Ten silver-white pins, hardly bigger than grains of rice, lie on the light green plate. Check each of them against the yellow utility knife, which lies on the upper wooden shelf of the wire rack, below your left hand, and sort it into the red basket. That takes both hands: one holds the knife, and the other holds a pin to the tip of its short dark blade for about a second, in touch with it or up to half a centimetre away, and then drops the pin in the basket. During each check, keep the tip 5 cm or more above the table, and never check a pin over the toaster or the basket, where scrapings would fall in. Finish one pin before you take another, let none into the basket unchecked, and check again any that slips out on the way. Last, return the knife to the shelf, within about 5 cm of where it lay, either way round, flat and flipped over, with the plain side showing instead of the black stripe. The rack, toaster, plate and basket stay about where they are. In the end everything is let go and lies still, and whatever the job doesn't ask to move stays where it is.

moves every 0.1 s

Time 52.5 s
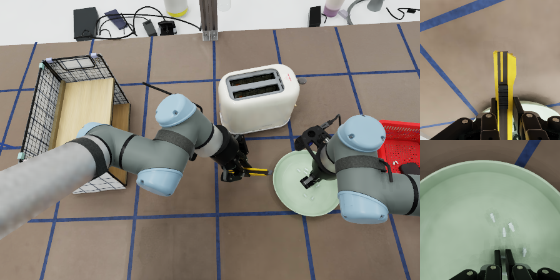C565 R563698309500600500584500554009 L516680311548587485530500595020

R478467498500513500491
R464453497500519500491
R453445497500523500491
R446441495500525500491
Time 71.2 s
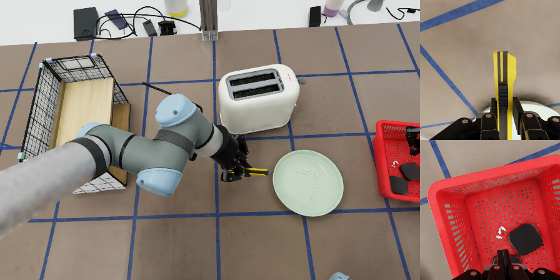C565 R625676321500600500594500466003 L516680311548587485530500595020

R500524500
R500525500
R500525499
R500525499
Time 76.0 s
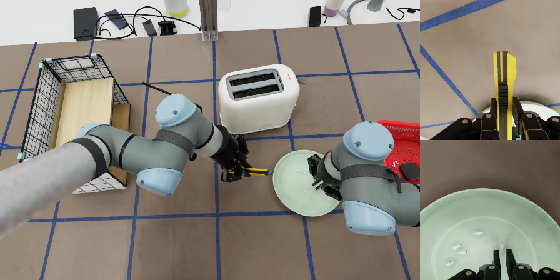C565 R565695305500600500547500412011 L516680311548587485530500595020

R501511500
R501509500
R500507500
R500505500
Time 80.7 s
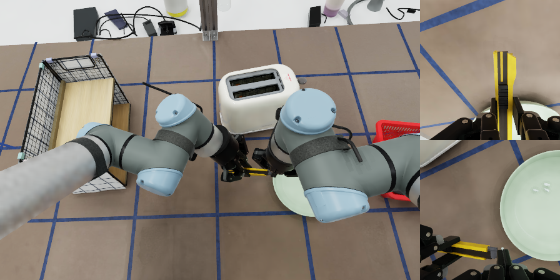C565 R531669306500600500593500464003 L516680311548587485530500595020

R497502501499496500497
R499502500
R499502500
hold
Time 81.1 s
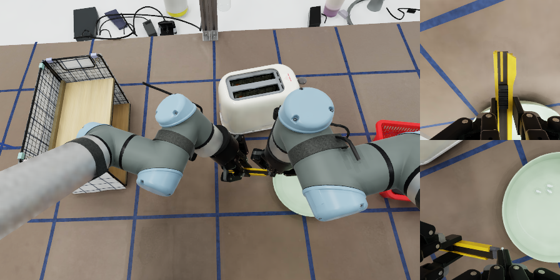C565 R531669307500600500594500466003 L516680311548587485530500595020

hold
hold
hold
hold
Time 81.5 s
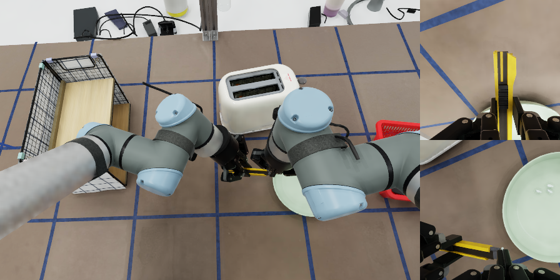C565 R530670307500600500594500466003 L516680311548587485530500595020

hold
hold
hold
hold
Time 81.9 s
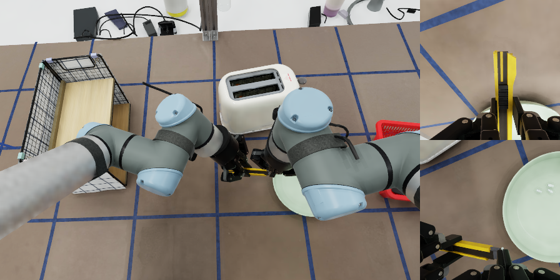C565 R530670307500600499594500466003 L516680311548587485530500595020

hold
R506500503
R521501513
R545502526
R575504539
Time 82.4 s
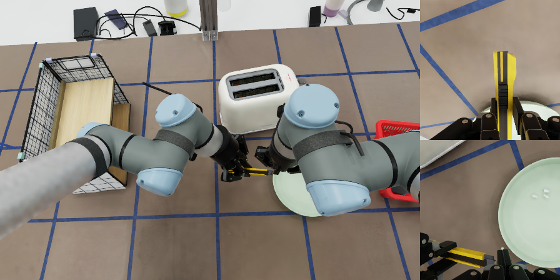C565 R535670309500600499594500466003 L516680311548587485530500595020

R605505548
R632506551
R610504539
R625505532
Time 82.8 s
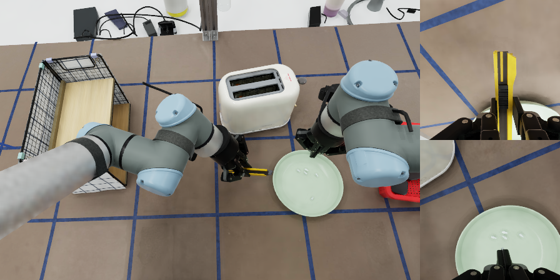C565 R561671321500600499594500466003 L516680311548587485530500595020

R636505523
R610504515
R622504507
R625504498
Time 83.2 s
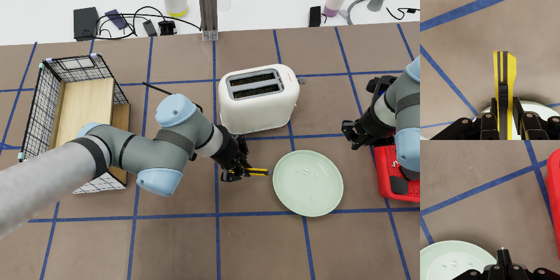C565 R587672325500600499594500466003 L516680311548587485530500595020

R628504490
R618503485
R593503485
R562502488
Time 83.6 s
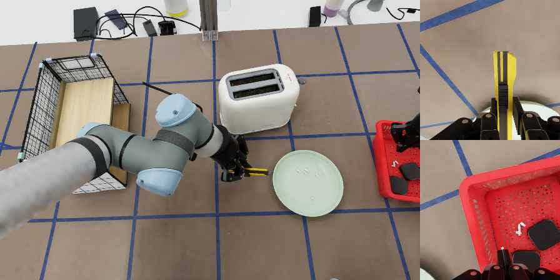C565 R618673323500600499594500466003 L516680311548587485530500595020

R536501492
R519500496
R509500498
R505499499
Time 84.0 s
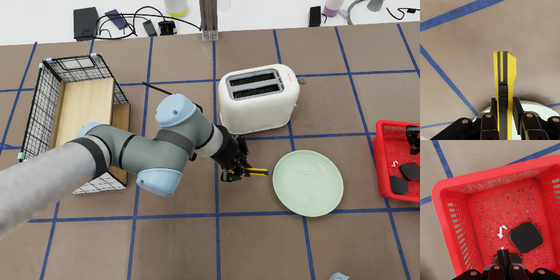C565 R624674321500600499594500466003 L516680311548587485530500595020

R503500500
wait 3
R501505500
R501511500
R500517500
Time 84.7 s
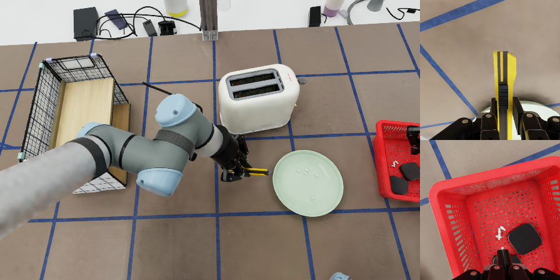C565 R625675322500600500594500466003 L516680311548587485530500595020

R499522499
R499524499
R499525499
R499525499
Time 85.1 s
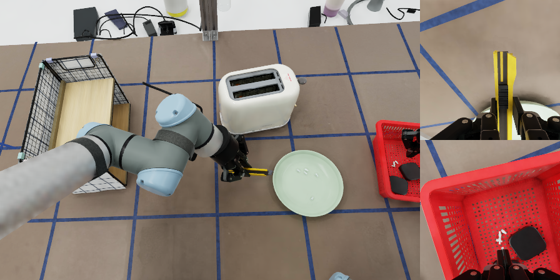C565 R625679322500600500594500466003 L516680311548587485530500595020

R499525499
R499520499
R499520499500500500514
R499520499500500500514
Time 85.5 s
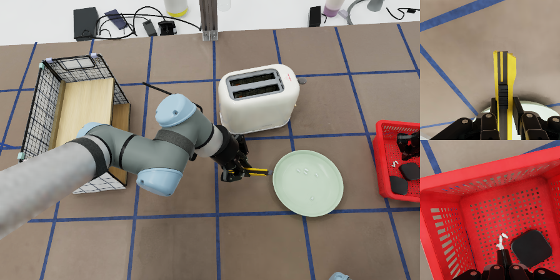C565 R625685322500600500594500466003 L516680311548587485530500595020

R493495498500508500514
R487470497500516500514
R481446496500523500500
R478428496500528500500
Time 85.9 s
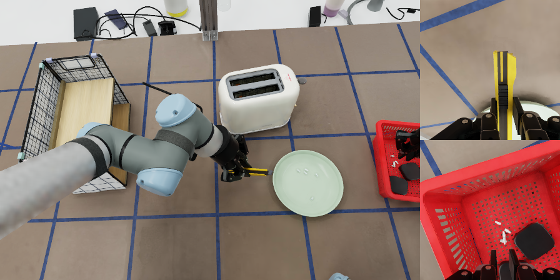C565 R623681321500600500590500456017 L516680311548587485530500595020

R482441497500523500500
R487457497500516500500
R492475498500509500500
R495487499500504500500
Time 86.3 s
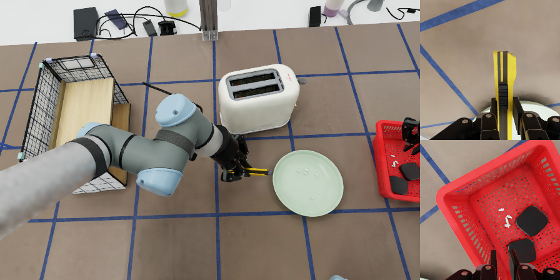C565 R619669320500600500582500443017 L516680311548587485530500595020

R497494499
R498497499
R499498499
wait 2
R496501500500501500500
R485506502500503500500
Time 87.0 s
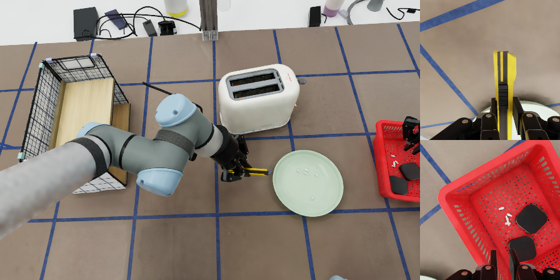C565 R619668320500600500581500442017 L516680311548587485530500595020

R469514503500506500500
R451523504500508500500
R433531502500511500500
R418537499500514500500
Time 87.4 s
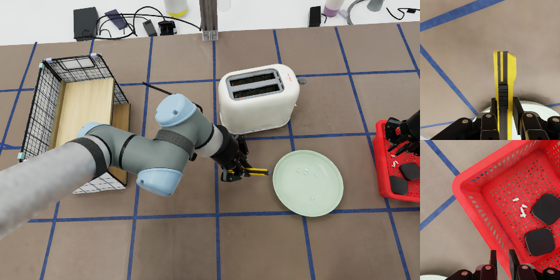C565 R608672321500600500578500437017 L516680311548587485530500595020

R407541493500516500500
R401543487500517500500
R401543480500517500500
R406540475500516500500
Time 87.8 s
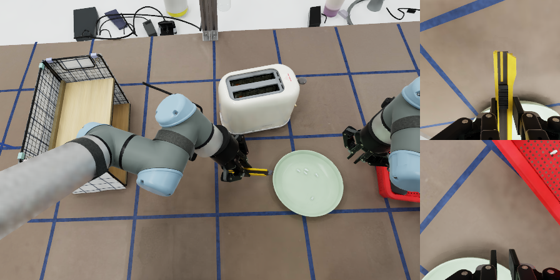C565 R585682319500600500568500427017 L516680311548587485530500595020

R416536472500515500500
R430530473500512500500
R448522477500509500500
R466515484500506500500
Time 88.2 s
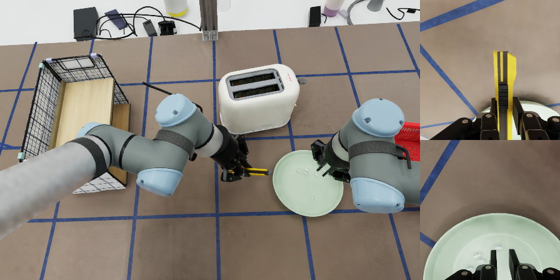C565 R568689313500600500560500420017 L516680311548587485530500595020

R481509490500504500500
R490506495
R495503497
R498502498
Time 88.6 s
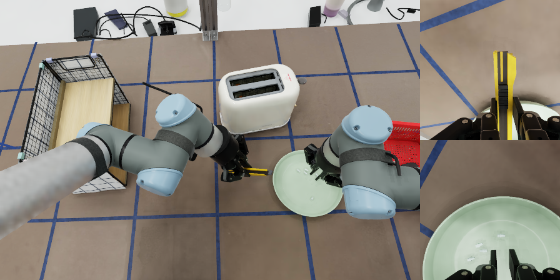C565 R564690311500600501558501418017 L516680311548587485530500595020

R499502499
hold
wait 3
R501504501
R503505502
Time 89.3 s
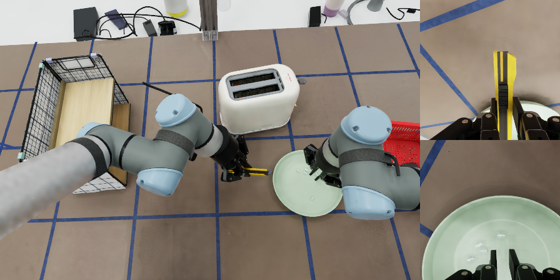C565 R564691311500600500558501418017 L516680311548587485530500595020

R504507503
R505507503
R506507503
R505507503
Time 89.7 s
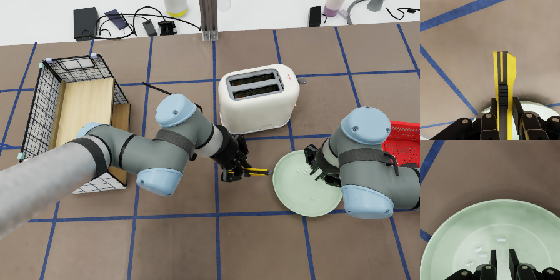C565 R565693312500600500558500418017 L516680311548587485530500595020

R505506503
R505505503
R504505503
R503505502
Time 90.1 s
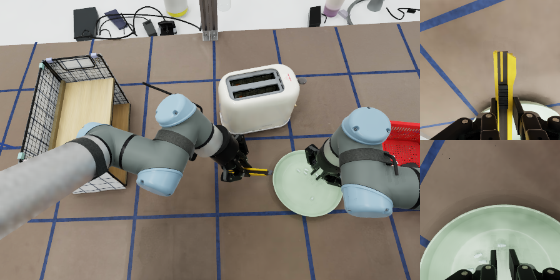C565 R566694313500600500558500418017 L516680311548587485530500595020

R502505501
R501504501
R501504500
R501504500
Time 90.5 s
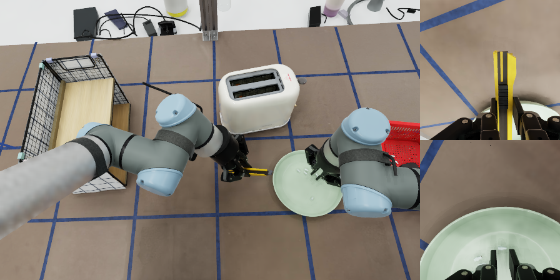C565 R566695313500600500558500418017 L516680311548587485530500595020

R501504500
R501504500
R501504500
R500504500
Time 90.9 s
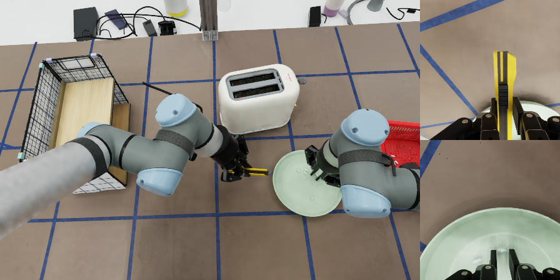C565 R566696313500600500558500418017 L516680311548587485530500595020

R500504500
R500504501
R500503500
R500503500
